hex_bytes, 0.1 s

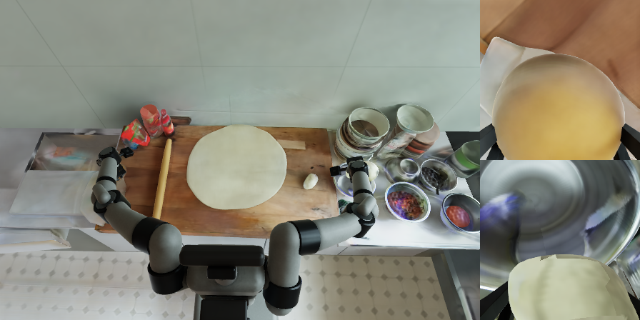R 519 1161 608, 36 91 22, -6 -21 98, 63. L -588 1144 605, -16 99 2, 72 13 -69, 74. Camera 1236, -1 86 51, 100 1 0

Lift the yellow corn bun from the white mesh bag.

8008008008008008005347FF8007EA800800800372
